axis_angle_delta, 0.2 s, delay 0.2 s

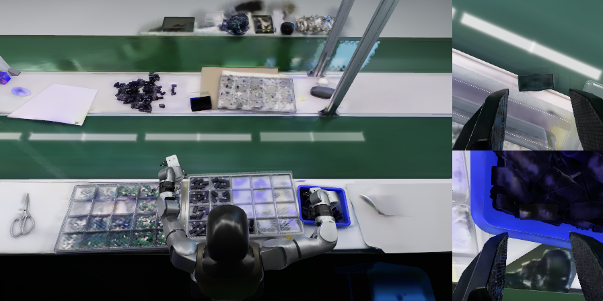R 198 -377 64, -2 1 -100, 11 -99 -1, 41. L 404 236 41, 38 15 -91, 36 -93 0, 41. Camera -132 20 1086, 54 -2 -84, -1 -100 1

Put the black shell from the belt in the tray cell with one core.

right position: -0.1 -0.1 0.0; rotation: -0.64 0.54 -0.54 0.3; gripper: 4.0
left position: 0.2 0.1 -0.7; rotation: 0.07 0.35 0.93 0.6; gripper: 3.7
